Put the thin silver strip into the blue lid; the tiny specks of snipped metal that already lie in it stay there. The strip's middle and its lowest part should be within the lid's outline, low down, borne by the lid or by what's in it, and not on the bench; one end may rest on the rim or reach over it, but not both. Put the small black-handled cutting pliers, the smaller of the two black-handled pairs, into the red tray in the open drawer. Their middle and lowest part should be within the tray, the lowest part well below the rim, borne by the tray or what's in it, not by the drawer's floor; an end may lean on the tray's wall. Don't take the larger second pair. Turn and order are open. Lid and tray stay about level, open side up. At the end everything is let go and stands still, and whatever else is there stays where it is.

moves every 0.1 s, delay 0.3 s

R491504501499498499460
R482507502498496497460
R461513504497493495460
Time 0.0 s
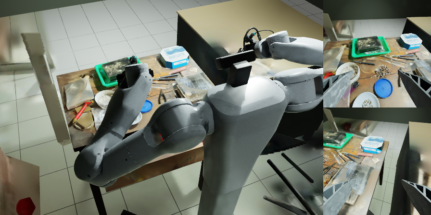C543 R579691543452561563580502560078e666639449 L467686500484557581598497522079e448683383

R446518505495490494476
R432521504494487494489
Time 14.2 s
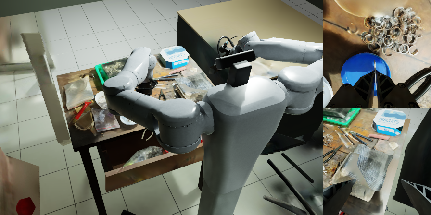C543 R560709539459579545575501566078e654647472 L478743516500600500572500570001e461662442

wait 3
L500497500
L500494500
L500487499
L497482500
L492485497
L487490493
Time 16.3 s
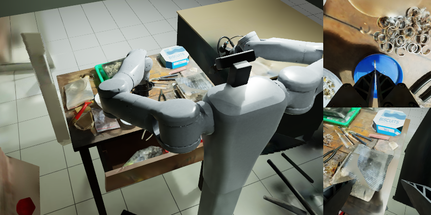C543 R560709539459579545575501566078e654647472 L474743512500600500572500570001e457662438

L499493500501503501540
L500487500502507501520
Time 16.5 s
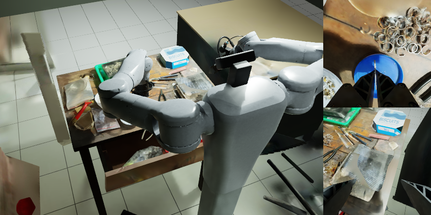C543 R560709539459579545575501566078e654647472 L474743512500600500572500570007e457662438

L507479505506514502507
L515475509508521504500
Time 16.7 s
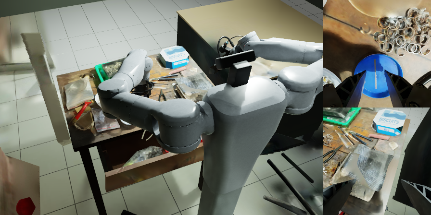C543 R560709539459579545575501566078e654647472 L474742512500600501572500569038e456662438

L531483516510527504500
L542494521511530504500
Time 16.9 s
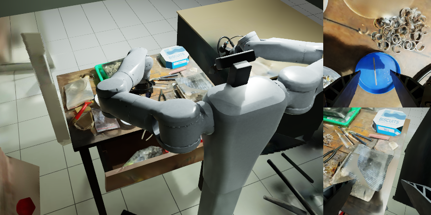C543 R560709539459579545575501566078e654647472 L475739513499600503577499564051e456660437

L544501518509528504500e510498512
L540503515507524503500e510498511
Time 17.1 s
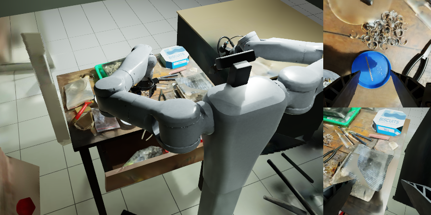C543 R560709539459579545575501566078e654647472 L478735515497599510587498549052e455659437

L526502511505517503500
L518501507504511501500
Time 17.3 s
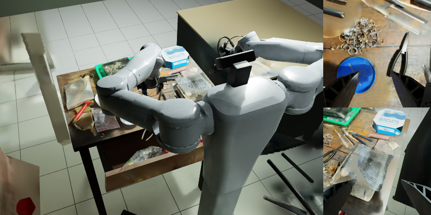C543 R560709539459579545575501566078e654647472 L487734520496598518596498529052e456659439

L509500503502505500500
L504501499
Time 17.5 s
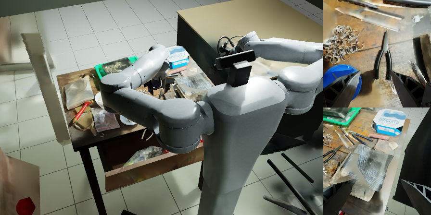C543 R560709539459579545575501566078e654647472 L493735523497597523599499514052e458658441

L502500499
hold
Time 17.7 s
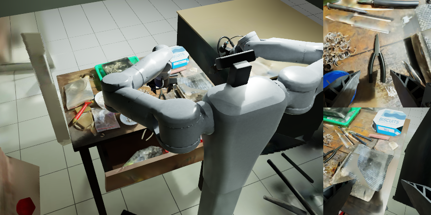C543 R560709539459579545575501566078e654647472 L496735524498597526600500508052e459659441

hold
hold
